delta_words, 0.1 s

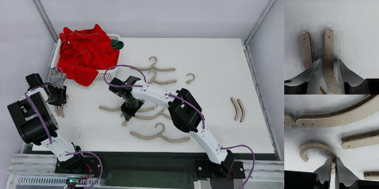R -77 933 386, 1 100 -1, 80 -1 -60, 8. L -418 928 485, 15 82 56, 96 0 -27, 25. Camera 947, -1 87 48, 100 1 0

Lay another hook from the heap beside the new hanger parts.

R right 0 close 8 L right 0 close 1
